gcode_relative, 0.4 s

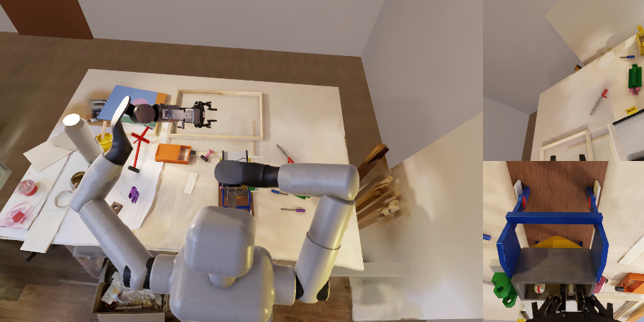R 380 14 159, 39 4 -92, -11 99 0, 12. L 529 93 382, 45 -77 -44, -72 -3 -69, 32. Camera -195 -36 1152, 57 1 -82, 6 -100 3

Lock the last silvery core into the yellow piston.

T1 G91 G1 X0.1 Y0.0 Z-1.8 A0.0 B0.4 C1.0 S0.0
